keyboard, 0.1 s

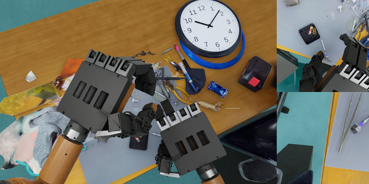R 160 707 103, 3 99 15, -17 15 -97, 82, tips -95 -67 155, -126 -151 149, -103 -171 146, -38 -91 42, -19 -109 35. L 78 509 153, 72 70 -4, -7 13 99, 33, tips -96 78 145, -91 108 145, -68 126 143, -37 90 42, -19 109 35. Camera 760, 9 95 30, 100 -10 0

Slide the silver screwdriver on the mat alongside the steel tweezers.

R> x1 L> x1
